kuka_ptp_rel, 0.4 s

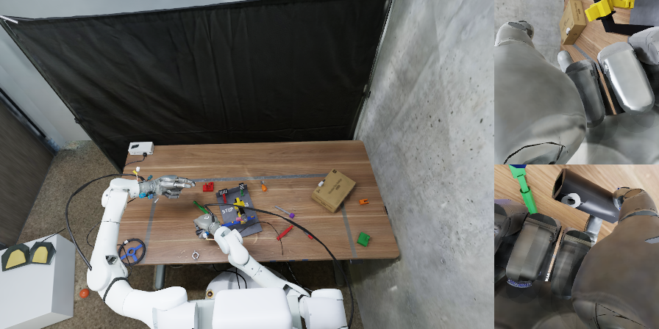R joints -48 2 -52 -106 -82 -23 49, 412 232 95, -3 24 -97, -96 -26 -3, 21, tips -40 -149 230, -39 -179 232, -13 -144 130, 6 -146 130, 25 -150 123. L joints 17 65 25 -84 -49 41 -65, 530 235 334, -35 -94 -2, 56 -19 -80, 36, tips -38 140 236, -37 184 236, -12 143 138, 9 144 134, 28 149 125. Camera -86 2 1391, 56 -1 -83, -4 -100 -2

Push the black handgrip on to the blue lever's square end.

R: PTP_REL {A1 -0.71, A2 -0.65, A3 -0.13, A4 -1.25, A5 -0.29, A6 -0.10, A7 0.30}
R: GRIP(0.0)
L: GRIP(39.5)
